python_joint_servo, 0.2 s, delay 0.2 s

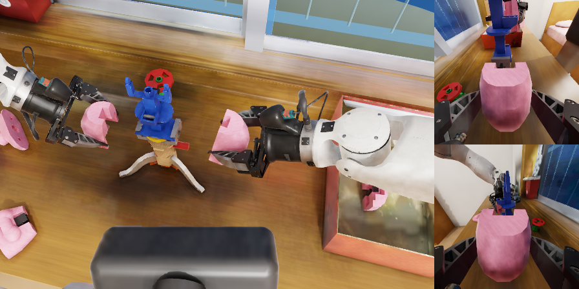R joints 18 -27 -47 -117 78 -10 18, 373 -25 204, 25 90 -36, 95 -30 -8, 72. L joints -14 -44 59 -61 -82 -37 -74, 436 218 143, -13 -80 -58, -98 19 -4, 72. Camera 0 -25 854, 49 2 -87, 2 -100 -1
right.servo_j([0.310, -0.473, -0.818, -2.040, 1.360, -0.183, 0.311])
right.gripper.move(0.072)
left.servo_j([-0.238, -0.774, 1.022, -1.068, -1.433, -0.651, -1.284])
left.gripper.move(0.072)

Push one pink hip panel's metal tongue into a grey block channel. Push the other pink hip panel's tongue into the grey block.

right.servo_j([0.271, -0.595, -0.790, -1.972, 1.364, -0.182, 0.282])
right.gripper.move(0.031)
left.servo_j([-0.205, -0.800, 0.988, -1.066, -1.486, -0.643, -1.298])
left.gripper.move(0.031)
